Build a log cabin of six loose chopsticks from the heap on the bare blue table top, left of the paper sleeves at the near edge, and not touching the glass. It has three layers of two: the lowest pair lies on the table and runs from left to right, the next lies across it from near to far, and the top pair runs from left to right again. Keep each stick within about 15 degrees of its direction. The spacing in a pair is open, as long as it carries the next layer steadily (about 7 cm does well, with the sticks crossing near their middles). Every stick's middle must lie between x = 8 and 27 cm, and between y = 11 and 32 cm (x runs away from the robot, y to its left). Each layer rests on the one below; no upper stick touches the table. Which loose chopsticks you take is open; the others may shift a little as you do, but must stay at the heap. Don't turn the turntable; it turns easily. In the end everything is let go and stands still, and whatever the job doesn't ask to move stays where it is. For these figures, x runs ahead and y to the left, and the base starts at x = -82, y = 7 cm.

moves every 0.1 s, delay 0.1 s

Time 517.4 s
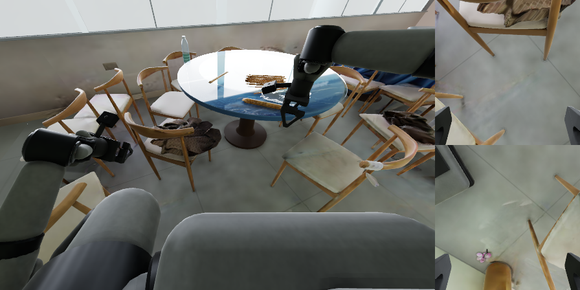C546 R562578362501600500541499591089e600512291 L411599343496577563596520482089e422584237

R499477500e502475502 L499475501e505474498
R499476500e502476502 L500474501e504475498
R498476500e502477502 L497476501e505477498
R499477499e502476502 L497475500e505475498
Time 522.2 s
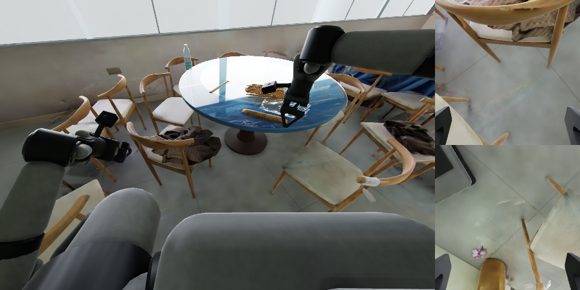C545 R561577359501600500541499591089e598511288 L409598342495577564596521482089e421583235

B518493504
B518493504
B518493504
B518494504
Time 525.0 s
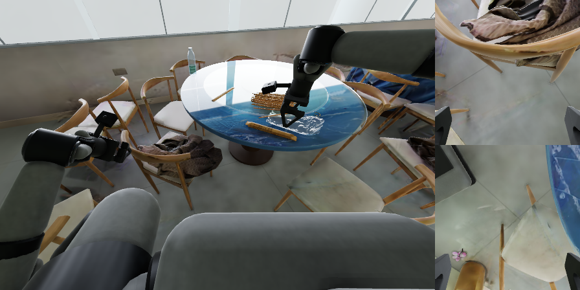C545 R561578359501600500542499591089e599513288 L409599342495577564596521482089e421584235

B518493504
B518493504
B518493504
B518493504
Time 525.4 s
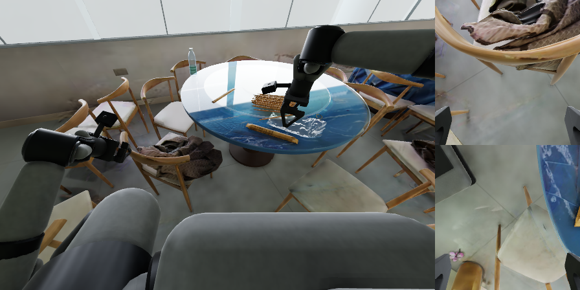C546 R564578359501600500543499591089e601512288 L412599344496577564596521481089e423584237

B518493505
B518493505
B518493504
B518493504
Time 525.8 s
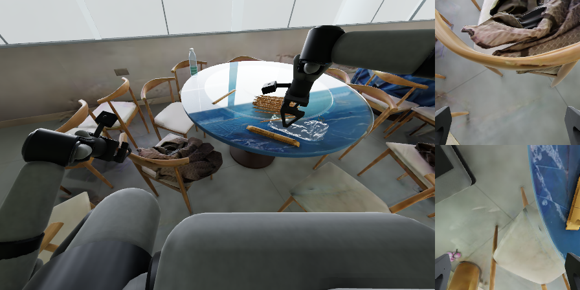C546 R562578357501600500542499591089e600513286 L410599341496577564596521481089e422584234

B518493504
B518493504
B518493504
B518493504
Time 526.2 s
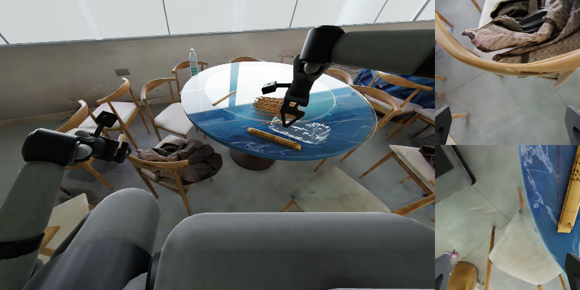C546 R562578358501600500542499591089e599512287 L410599341495577564596521482089e422584234

B518493505
B518493505
B518493504
B518493504
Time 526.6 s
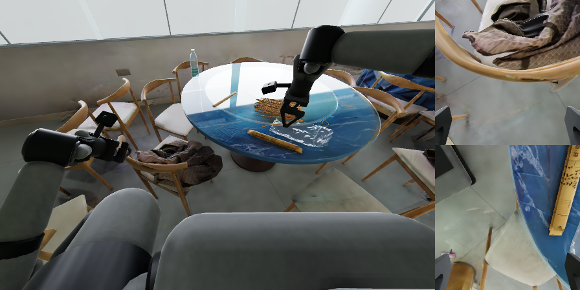C547 R563581355501600500542499591089e600515284 L411602340496577564596521481089e422587233

B518493504
B518493504
B518493504
B518493504
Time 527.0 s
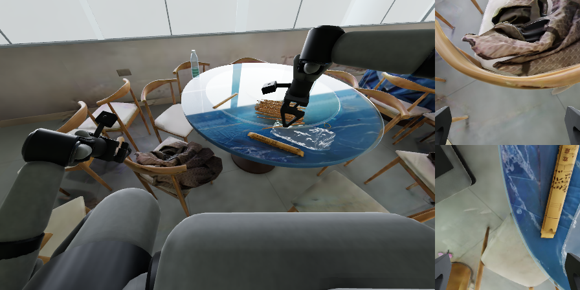C546 R566577359501600500541499591089e603511288 L413598342495577564596521482089e426583235

B518493504
B518493504
B518493504
B518493505
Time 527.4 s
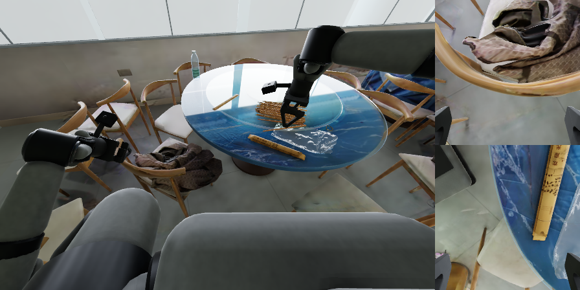C545 R560579357501600500542499591089e597513285 L408599341496577564596521481089e419585234

B518493505
B518493504
B518493504
B518493504
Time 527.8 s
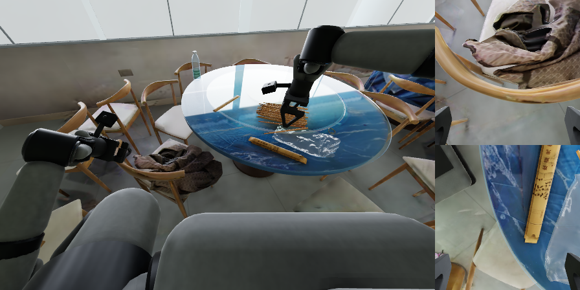C546 R564578359501600500543499590089e599512287 L411599345497577564596521480089e421584238

B518493504
B518493504
B518493504
B518493504
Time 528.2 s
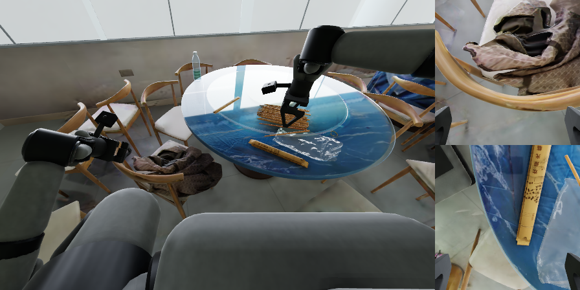C546 R566578361501600500542499591089e603513290 L413599345496577564596521481089e425584238

B518493504
B518493505
B518493505
B518493504
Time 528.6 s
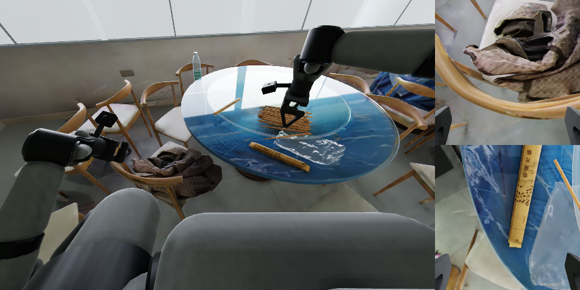C546 R562579359501600500542499591089e599513288 L410600343496577564596521481089e421585236

B518493504
B518493504
B518493504
B518493504
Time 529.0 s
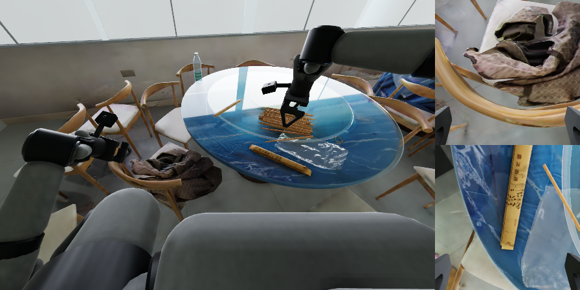C547 R561581356501600500542499591089e598516285 L408602340496577564596521481089e420587233

B518493504
B518493504
B518493504
B518493505
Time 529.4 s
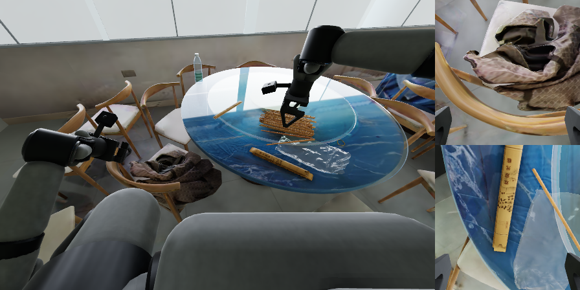C546 R563579357501600500542499591089e600514286 L411600342496577564596521481089e422585235

B518494505
B518493504
B518493504
B518493504
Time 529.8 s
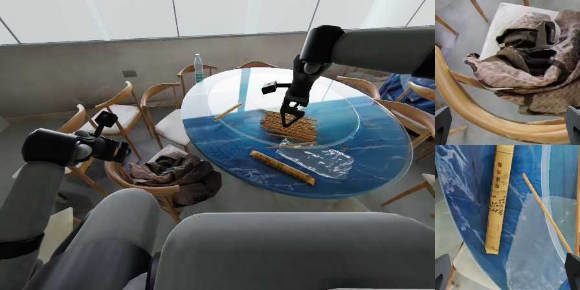C546 R563579357501600500543499590089e599513285 L410600343497577564596521480089e420585236

B518493504
B518493504
B518493504
B518493504
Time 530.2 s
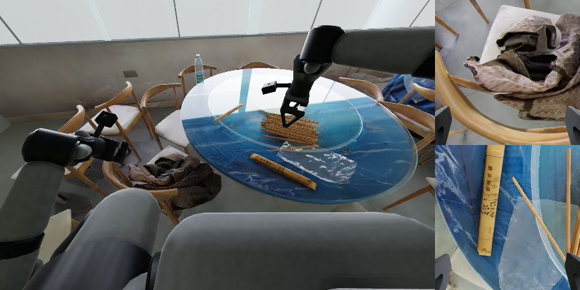C545 R561579361501600500542499591089e598513290 L408600345495577564596521482089e420585237

B518493504
B518493505
B518493505
B517493504
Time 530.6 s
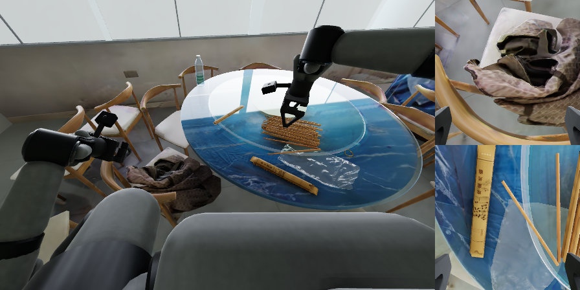C546 R564576360501600500542499591089e601510289 L411597344496577564596521481089e422582237

B517493504
B517493504
B518493504
B518493504
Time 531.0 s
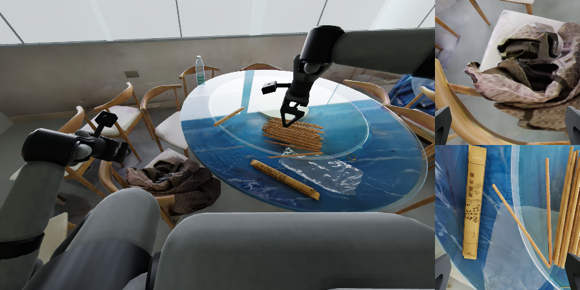C546 R563579360501600500542499591089e600514289 L411600345496577564596521481089e422585237

B518493504
B518493504
B518493504
B518493505
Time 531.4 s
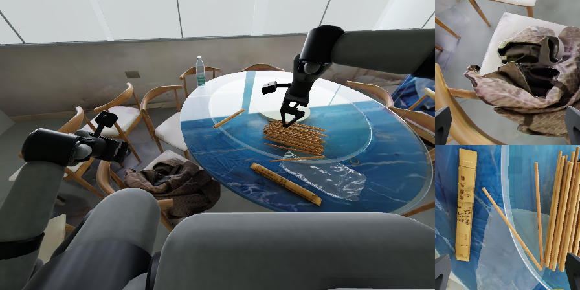C545 R560578359501600500541499591089e598512288 L408598341495577564596521482089e420583234

B518493505
B518493504
B518493504
B518493504
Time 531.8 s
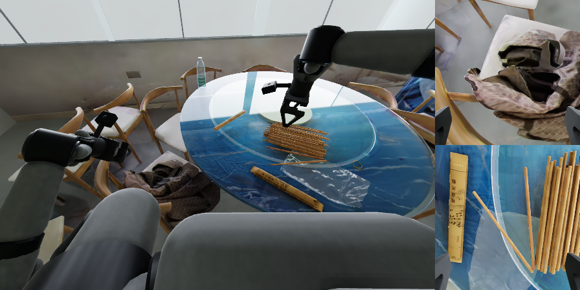C547 R563578356501600500543499590089e599513284 L411599341496577564596521480089e421584234

B518493504
B518493504
B518493504
B518493504
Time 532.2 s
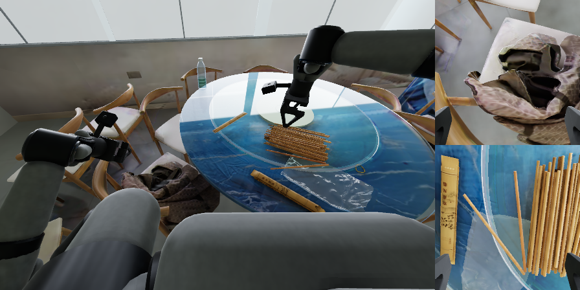C546 R561577355501600500543499590089e598511284 L409597340496577564596521481089e419583233

B518493504
B518493505
B518493505
B518493504
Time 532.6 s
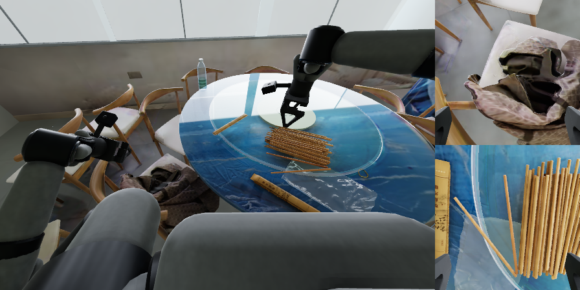C546 R558578360501600500543499590089e595512288 L406599345496577564596521481089e416584237

B517493504
B517493504
B517493504
B518493504
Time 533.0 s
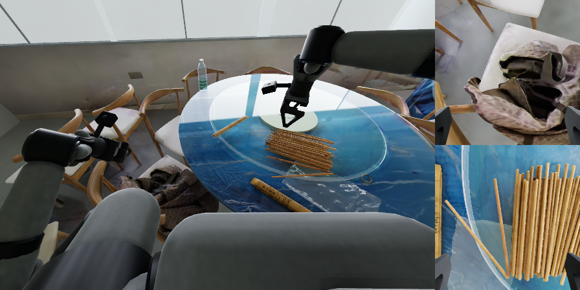C546 R564579358501600500543499590089e600513287 L411599344497577564596521480089e421585237

B518493504
B514495503
B509496502
hold
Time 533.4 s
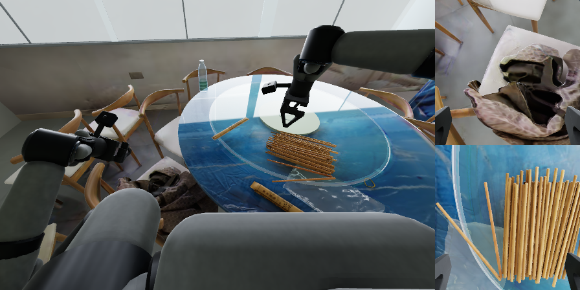C546 R563580358501600500542499591089e601515287 L411601341495577564596521482089e423586234

hold
hold
hold
R506507493500497500460
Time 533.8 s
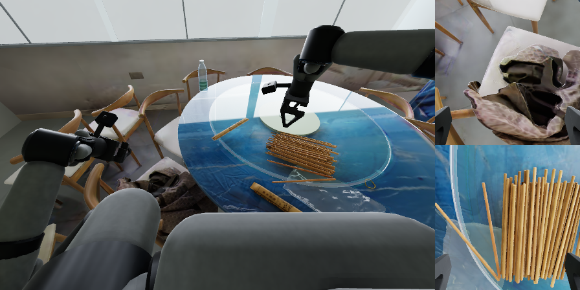C546 R562578357501600500541499591089e601513286 L410599340495577564596521482089e423584233

R511514487500494500460
R519526478499490500460
R525533473499488500464
R530542466498486500480
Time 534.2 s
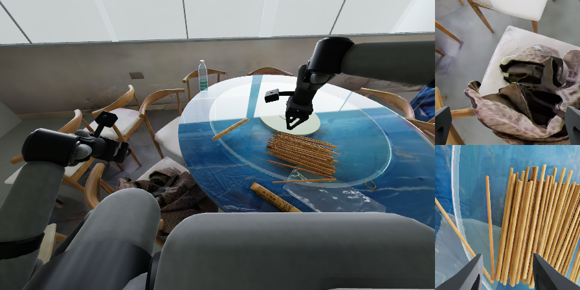C546 R566584352500600501530499595031e605514280 L410599340495577564596521482089e422584233

R534545463499484500494
R535546462500484500500
R534544463500484500500
R530538468500486499500
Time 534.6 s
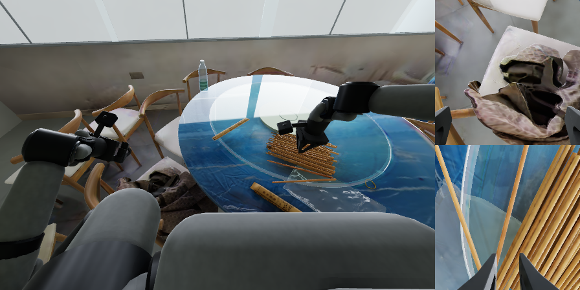C546 R578603338500600500507500600017e613515268 L410599340495577564596521482089e422584233

R526533471499487499500
R519527477500492500500
R518523480
R515518485
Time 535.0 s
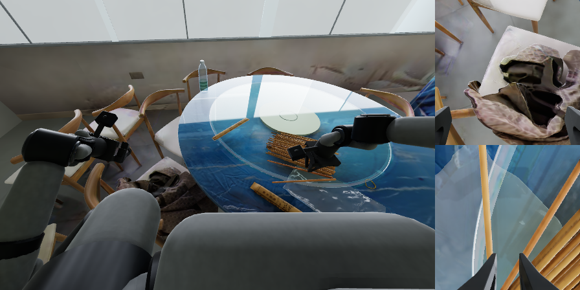C546 R587615328500600500492500600017e616516260 L410599340495577564596521482089e422584233

R512514488
R507507494
R504502497
R503499500
